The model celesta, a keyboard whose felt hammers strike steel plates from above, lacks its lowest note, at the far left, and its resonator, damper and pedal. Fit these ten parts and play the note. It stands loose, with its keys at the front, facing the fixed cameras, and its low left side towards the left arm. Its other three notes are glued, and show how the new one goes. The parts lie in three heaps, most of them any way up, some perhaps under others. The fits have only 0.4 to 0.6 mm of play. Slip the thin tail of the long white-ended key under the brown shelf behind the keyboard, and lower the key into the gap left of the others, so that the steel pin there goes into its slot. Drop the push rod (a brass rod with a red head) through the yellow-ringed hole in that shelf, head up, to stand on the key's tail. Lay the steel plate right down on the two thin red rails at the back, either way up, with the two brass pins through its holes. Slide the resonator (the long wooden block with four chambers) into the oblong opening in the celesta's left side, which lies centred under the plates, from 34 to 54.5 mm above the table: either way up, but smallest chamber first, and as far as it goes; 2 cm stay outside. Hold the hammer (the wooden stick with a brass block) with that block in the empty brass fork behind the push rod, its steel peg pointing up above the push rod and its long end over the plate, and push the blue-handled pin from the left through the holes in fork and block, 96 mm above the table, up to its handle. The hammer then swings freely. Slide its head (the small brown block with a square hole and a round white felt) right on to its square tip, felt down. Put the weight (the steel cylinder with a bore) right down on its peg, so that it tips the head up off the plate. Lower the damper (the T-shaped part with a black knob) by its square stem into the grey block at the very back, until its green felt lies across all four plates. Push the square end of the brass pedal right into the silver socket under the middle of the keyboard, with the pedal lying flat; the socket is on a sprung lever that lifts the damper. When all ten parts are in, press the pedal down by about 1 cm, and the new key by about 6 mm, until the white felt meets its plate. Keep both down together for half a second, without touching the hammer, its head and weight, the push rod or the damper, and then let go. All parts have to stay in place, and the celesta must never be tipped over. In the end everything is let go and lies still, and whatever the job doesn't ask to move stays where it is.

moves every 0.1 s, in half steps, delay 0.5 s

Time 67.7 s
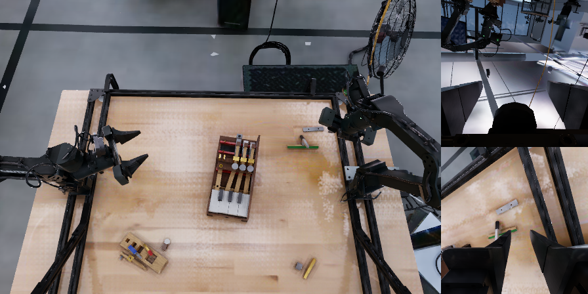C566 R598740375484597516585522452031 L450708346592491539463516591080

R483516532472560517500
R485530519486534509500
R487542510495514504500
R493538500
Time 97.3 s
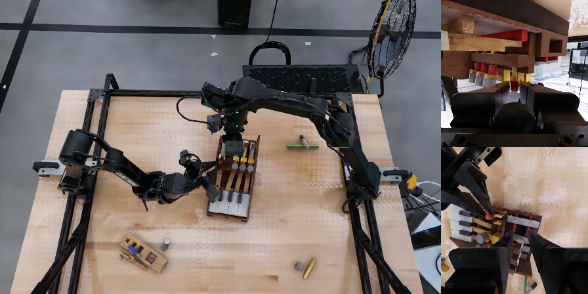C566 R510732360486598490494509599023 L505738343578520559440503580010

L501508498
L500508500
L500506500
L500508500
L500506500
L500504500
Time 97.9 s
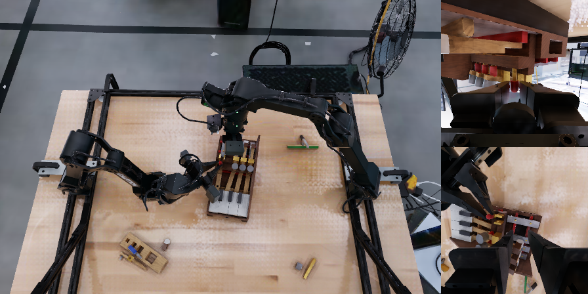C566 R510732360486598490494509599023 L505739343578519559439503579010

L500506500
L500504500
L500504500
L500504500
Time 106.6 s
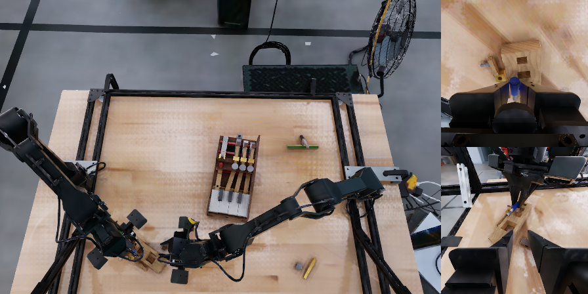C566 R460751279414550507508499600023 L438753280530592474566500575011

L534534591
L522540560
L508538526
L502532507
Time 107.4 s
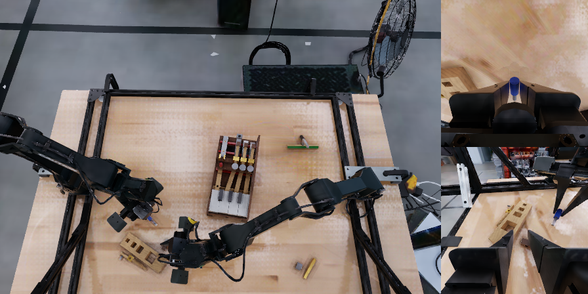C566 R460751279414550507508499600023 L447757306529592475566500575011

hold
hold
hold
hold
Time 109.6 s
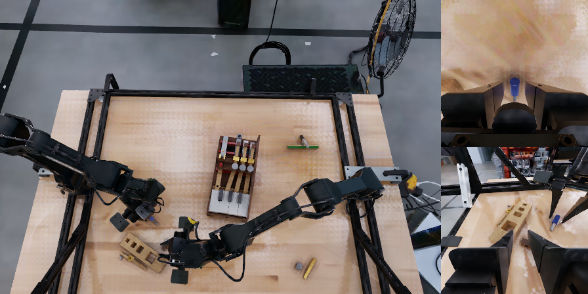C566 R460751279414550507508499600023 L447761305528592474566501575024

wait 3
R503498510501496498500 L499496502500500500537
R505502519502492497500 L496492502500500500537
R513502542502480491500 L495480504500500500524
R517502563501470488500 L494472505500500500505
R522502577504464485500 L492460484505498506500
R523504578505462484500 L492454461510496513500
R520502566502468487500 L497452428517492523500
R517502553501474488500 L500456407523490530500
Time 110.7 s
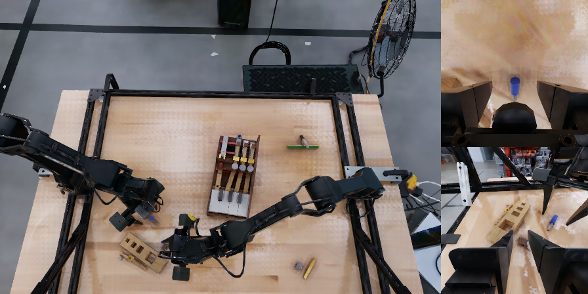C566 R461751283415553502502499600023 L447759306528592474566501575060

R512500534500482493500 L512462401523490530500
R509500522501488496500 L523468410523490530500
R504500508 L538478421522492527500
L546484427521490526500
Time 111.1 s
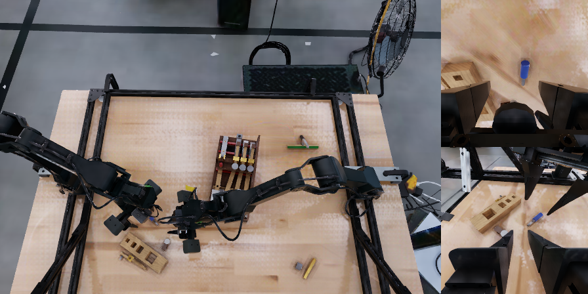C566 R465751298423561483477499597023 L446751299520596482565501576060

L547490438516492522500
L544492446514494521500
L529512462510496513500
L517530478508496509500
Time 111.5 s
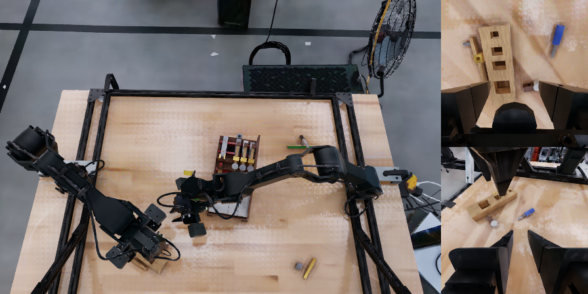C566 R467751303427564477470500595023 L450744280500600498559501581060

L507544490
L500548497
L496540502
L497526500
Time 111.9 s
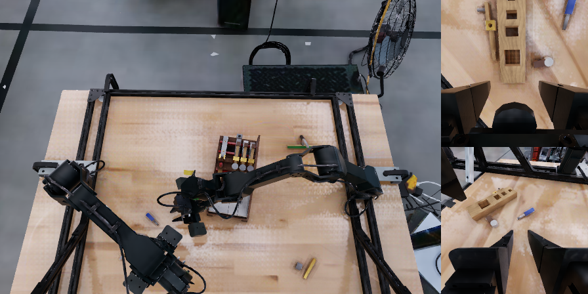C566 R467751303427564476469500595023 L458743270486599509555500583060

L500510500
L500504500
hold
hold
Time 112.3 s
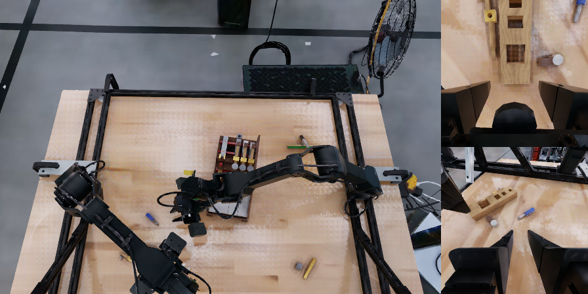C566 R467751303427564476469500595023 L459752269485598510554500584060

hold
hold
hold
hold
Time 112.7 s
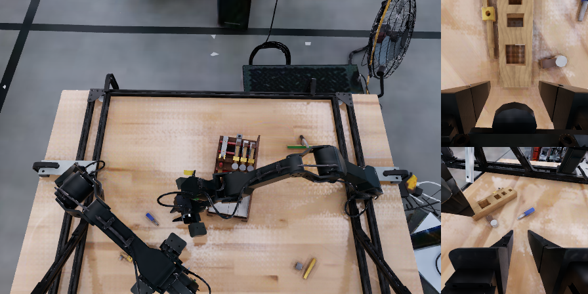C566 R467751303427564476469500595023 L459754269485598510554500584060

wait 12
L499506502
L500510500
L499518502
L499524502499498502500
L499526502
L499522502
L499516502
L498512499
L500508500
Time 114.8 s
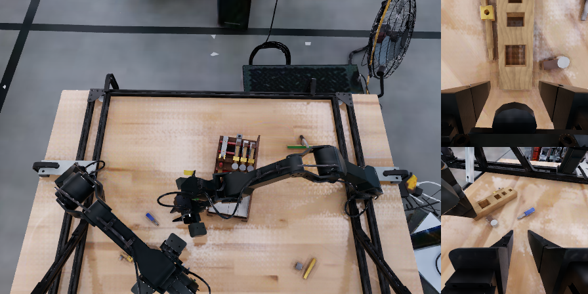C566 R467751303427564476469500595023 L459757269485598510554500584060

L499506502
hold
hold
hold
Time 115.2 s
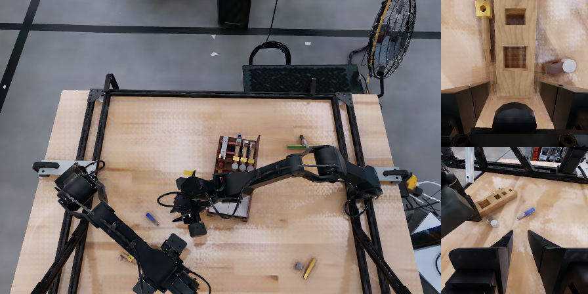C566 R467751303427564476469500595023 L459760269484598509554500584060

hold
hold
hold
hold
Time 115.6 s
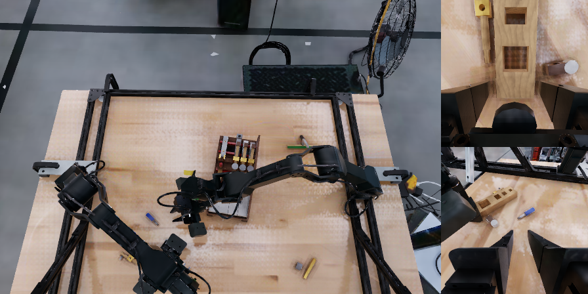C566 R467751303427564476469500595023 L458761269484598510554500584060

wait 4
L500502500500500500460
L498502499500500500460
L500500500500500500460
L500500500500500500460
L500500500500500500460
L500500500500500500460
hold
hold
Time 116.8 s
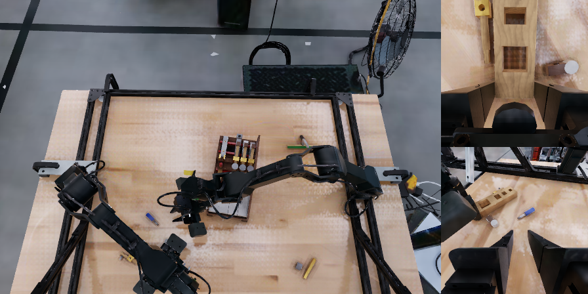C566 R467751303427564476469500595023 L458761269484598510554500584044

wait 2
R508492503 L500494500
R515488507 L500488500
R529478517 L500472503
R538470529500498500500 L499460504500498500490
R536462562502492501500 L495462529500468497490
R531466591502486501500 L492470557501442496490
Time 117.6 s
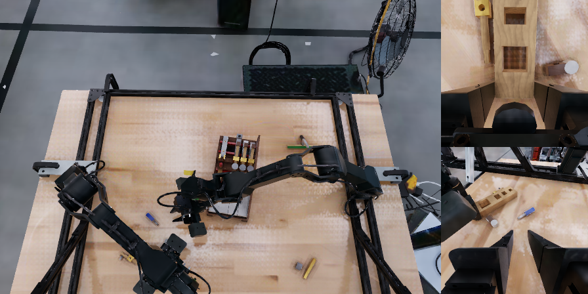C566 R468751303427564476469500595023 L458761269484598509554500584044

R529466607501484498500 L487480583502416497490
R530466609501484498500 L485484592501406496490
R529462610500484500500 L483486598502400494490
R528464609500484500500 L484486596500400493490
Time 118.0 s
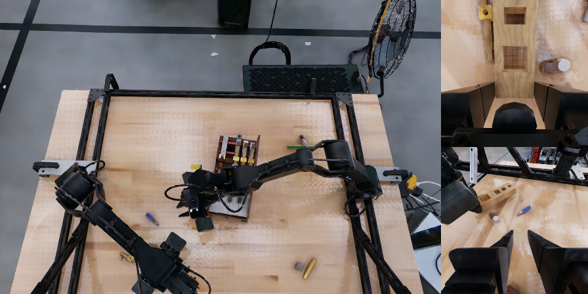C566 R474745309427564475467500594023 L458754271484598509548500588044

R529462610502484501500 L483486598500400493490
R529462607502484501500 L484486596500400493490
R530468606500484500500 L489488597501400496490
R530470609500484500500 L490492598500400497490
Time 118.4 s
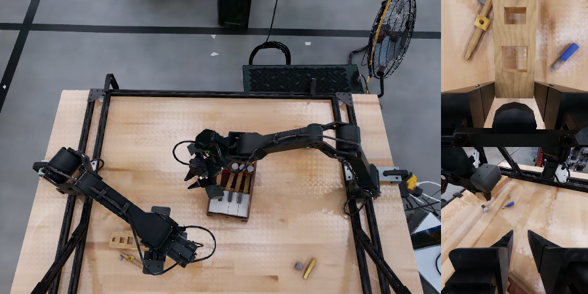C566 R480738331431564467457500590023 L455751288485599501486497599044

R537486596502484501500 L496496598498400496490
R545502587503484500500 L502498597496400495490
R552528570501484498500 L512502597496400495490
R560544560500484500500 L514506597495400496490
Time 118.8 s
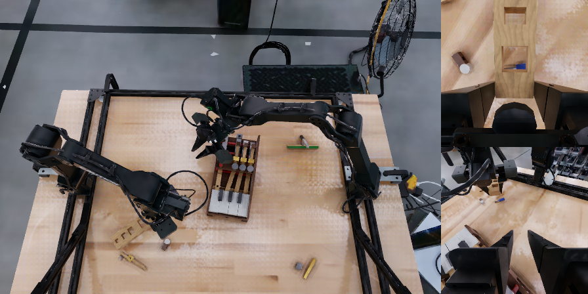C566 R485730354435564459447500585023 L452748307492600494426498567044

R559556548500486500500 L520510596492400497490
R558558536500488500500 L522512597492402497490
R546550525500490500500 L524514597492402497490
R539540522500492500500 L526512598494400495490
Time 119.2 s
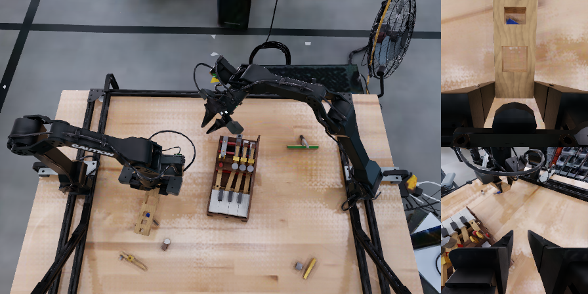C566 R494730371440564452438500578023 L453748327501600491400501503044

R525526514 L524512597494400495490
R516516509 L523512595492404497490
R505508504 L523508573494426498490
L526504552497446498490
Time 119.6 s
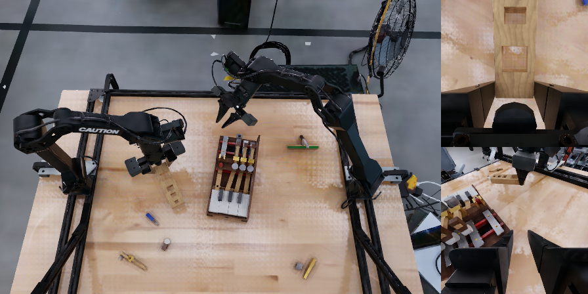C566 R505741379444564447431500572023 L458750346509599491422502438044

L525502524498474499490
L522500507498492499490
L516500499
L510500497
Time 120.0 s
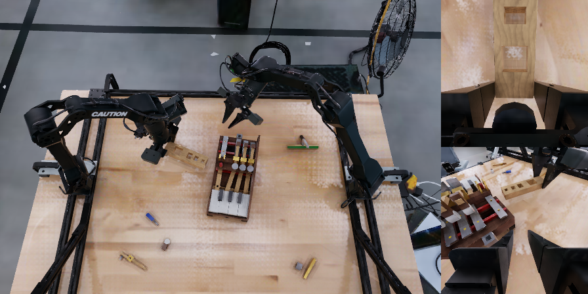C566 R509744381445564446430500571023 L463752364516599495476499403044

L504500501
hold
hold
hold
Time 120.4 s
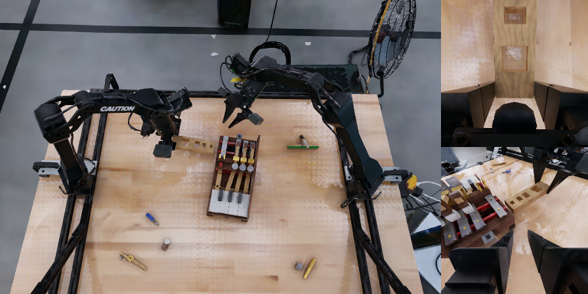C566 R509745381445564446430500571023 L467753367517599497486499401044

hold
L504498498501498498490
L508498496502500497490
L507498498
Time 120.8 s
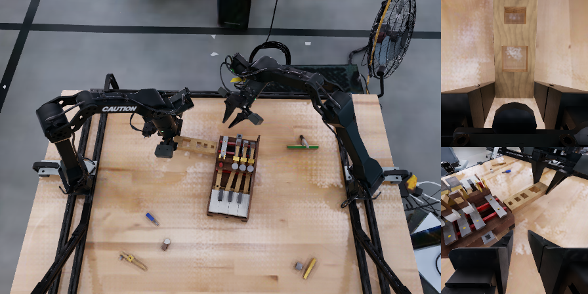C566 R509745381445564446430500571023 L467753367517599496486499401044

hold
hold
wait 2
L503500500
L506500499500498500490
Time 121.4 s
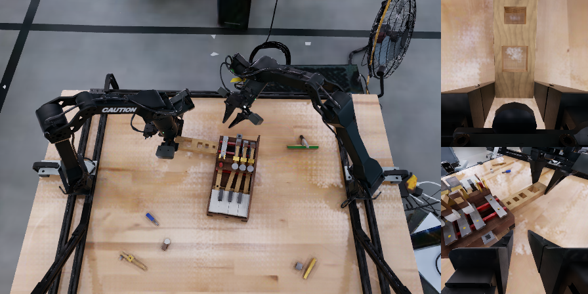C566 R509745381445564446430500571023 L469753366518598497486500401044

L507500500
L506500499
L506500499
L507500500
L506500499
L507500498
L506500499
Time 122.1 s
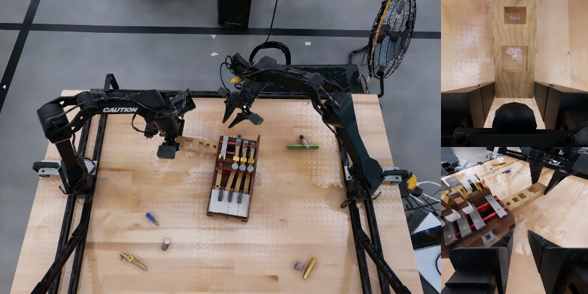C566 R509745381445564446430500571023 L469752367518598497487500401044

hold
hold
hold
L512500497
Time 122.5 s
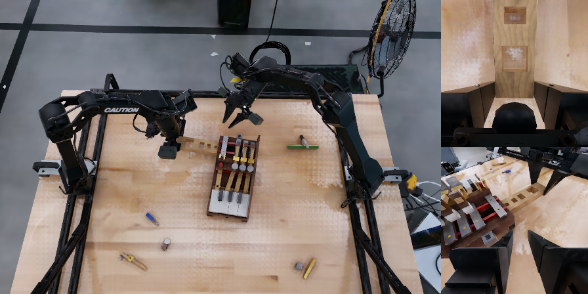C566 R509745381445564446430500571023 L470752366518598497486500401044

L525500497
L520500497
L520500497
L524500495
L520498497
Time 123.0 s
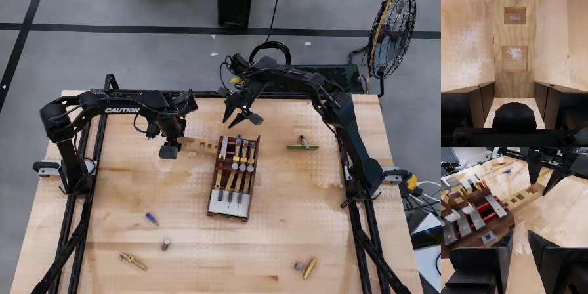C566 R509745381445564446430500571023 L471752366518598497486500401044

L520500497
L525500497
L520500497
L518500496
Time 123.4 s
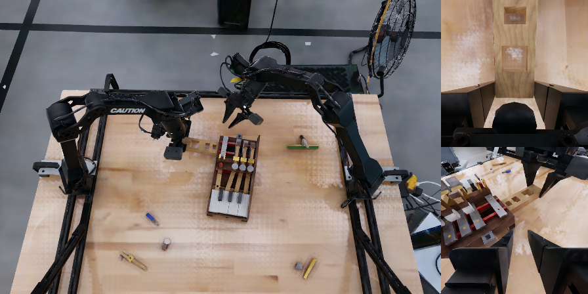C566 R509745381445564446430500571023 L476752365518598497486500401044

L522500497
L520500497
L520500497
L524500495
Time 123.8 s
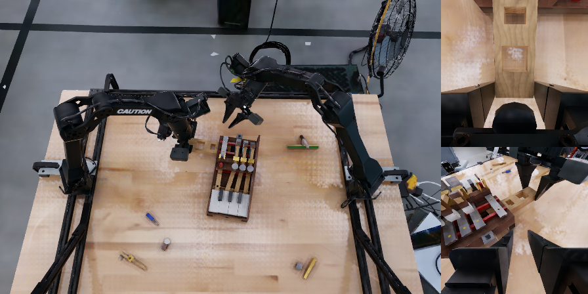C566 R509745381445564446430500571023 L481752365518598498487500401044

L520498497
L520500497
L525500497
L521498496
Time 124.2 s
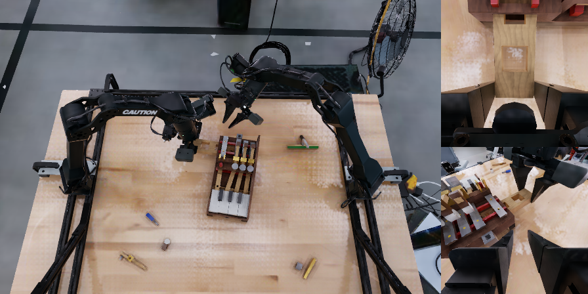C566 R509745381445564446430500571023 L484752364518598497486500401044

L518500496
L518500496
L522500497
L512500497
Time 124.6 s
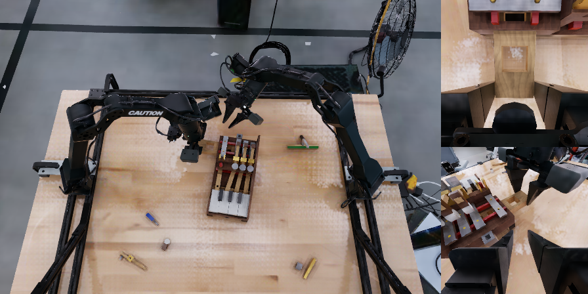C566 R509745381445564446430500571023 L489752363518598497486500401044

L514500498
L514500498
L513500500
L512500497
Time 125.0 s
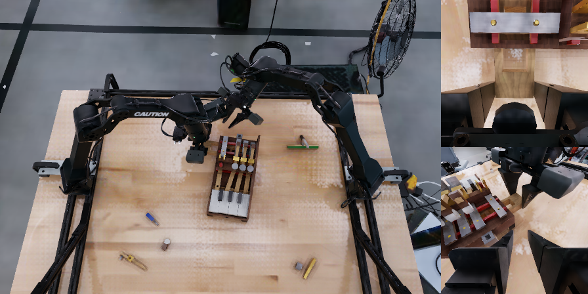C566 R509745381445564446430500571023 L492752363517598498486500401044

L511500498
L506500499
L506500499
L508500499
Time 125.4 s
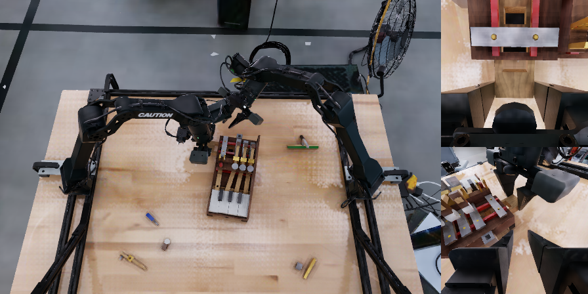C566 R509745381445564446430500571023 L495753362517598498486500401044

L508500499
L508500499
L508500499
L508500499
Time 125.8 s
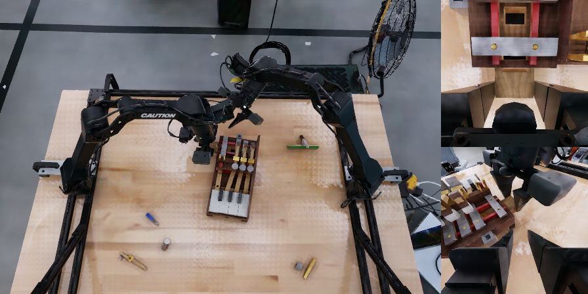C566 R509745381445564446430500571023 L497753362517598498486500401044

L508500499
L511500498
L510498497
L506500499
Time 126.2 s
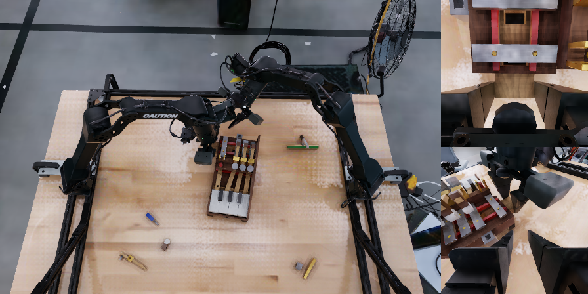C566 R509745381445564446430500571023 L499753362517598498486500401044

hold
hold
L500498500
L499500502
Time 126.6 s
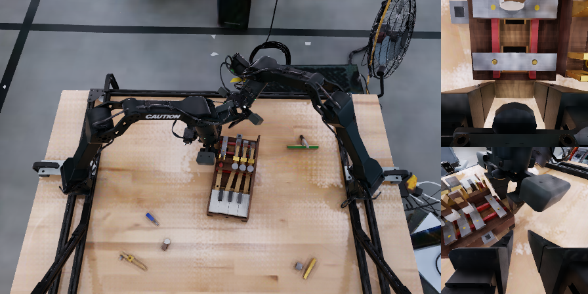C566 R509745381445564446430500571023 L500753362517598498486500401044

hold
hold
hold
hold
hold
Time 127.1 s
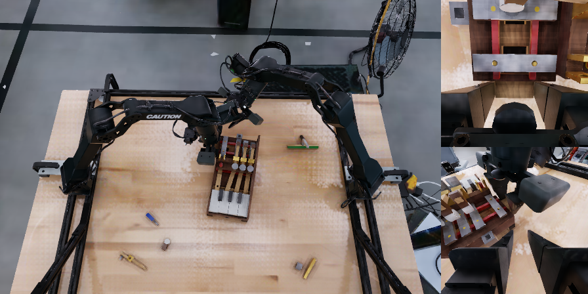C566 R509745381445564446430500571023 L500753362517599498486500401044

hold
hold
L498500499500500500514
L500500500501500498508
L500500500500500500507
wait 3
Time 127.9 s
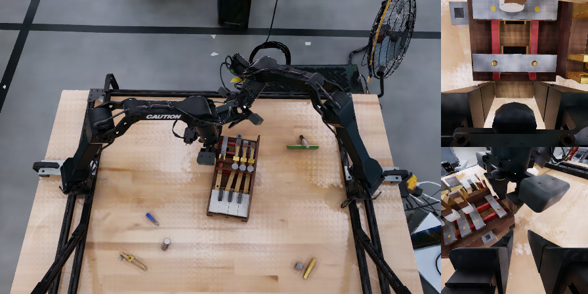C566 R509745381445564446430500571023 L500753362517598498486500401044

hold
hold
hold
hold
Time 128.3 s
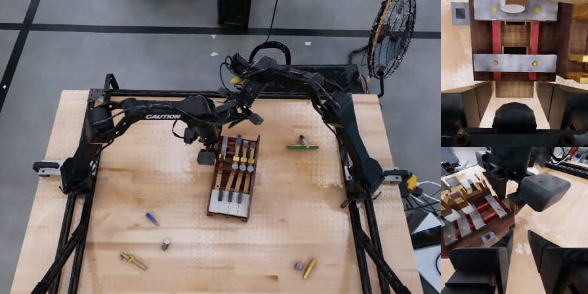C566 R509745381445564446430500571023 L500752362518598498487500401052

L496496499
L493492500
R506492505 L486484502
R512486511 L482476501500504500500
R510468513 L468472476503530500500
R507458510 L457474454504552501500
R466446482499502502500 L450478427509578502500
R430440454496502505500 L447482414512594501500
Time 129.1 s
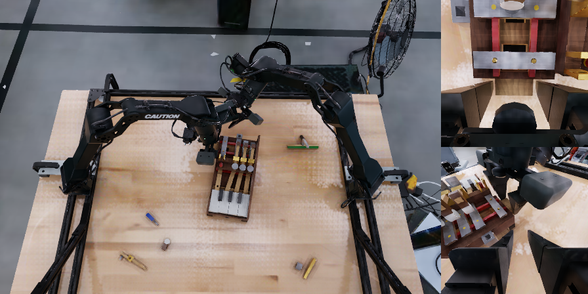C566 R509744381445564446430500571023 L499751362517598498487500401052

R411444432496504505500 L445484408513602500500
R413452426496504505500 L443486409513600500500
R423472419496504505500 L443486409513598500500
R432488411495504504500 L443484409512598501500
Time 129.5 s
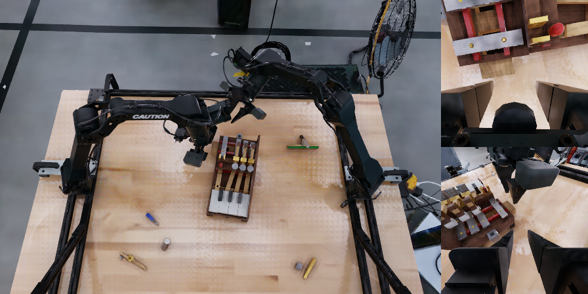C566 R509737383445564446430500571023 L491746354516599495457502410052

R444512399495504504500 L445486410510598500500
R452528391496502505500 L445488410511600498500
R456536386496502505500 L445492408511600498500
R456536383496504505500 L443494409511602498500
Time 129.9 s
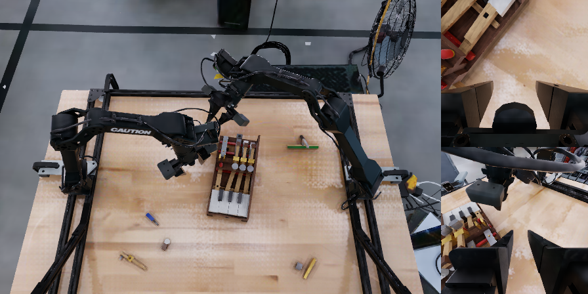C566 R493729370442561446432500573023 L481743337513599493412508452052

R456536383496504505500 L443500409508600499500
R457536384495504504500 L443502409508600499500
R456534386496504505500 L445506410507600500500
R456538386495504504500 L445506410508600499500
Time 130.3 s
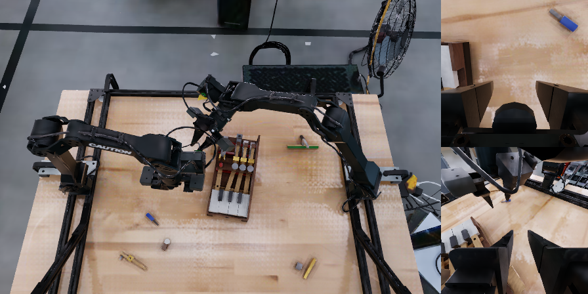C566 R481733347439558446433500575023 L468740316507599493405509529052

R455538388495504504500 L443508409507600498500
R456536389496504505500 L443506409507600498500
R461530403 L447506412506598499500
R465526413498502503500 L449506411507598500500
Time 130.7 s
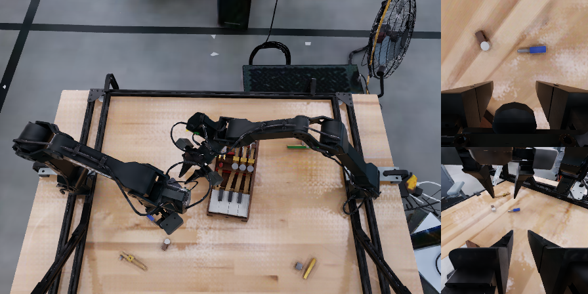C566 R472741324436555446436500576023 L457740298502600494446506584052

R472520431 L459520431506574499500
R478518446498502503500 L472534451504552498500
R487510465 L489548479501524498500
R491506476 L496552492500508500500
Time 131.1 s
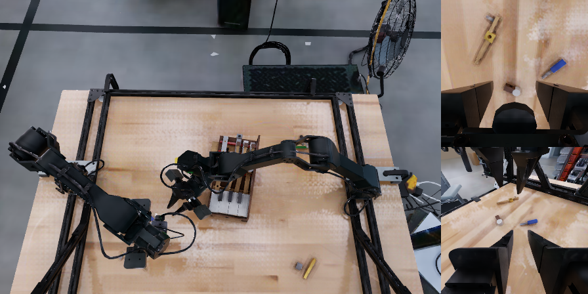C566 R464749301433552447437500578023 L446742281500600497513503599052

R496500489 L500540500
R498500496 L500526497
L501510498
hold
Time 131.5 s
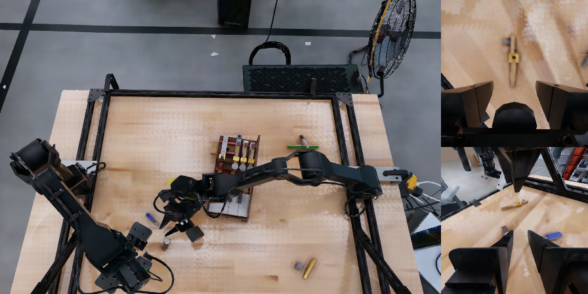C566 R460753290432550447438500579023 L440748271500600500552500586052

hold
hold
hold
L500504500500500500472
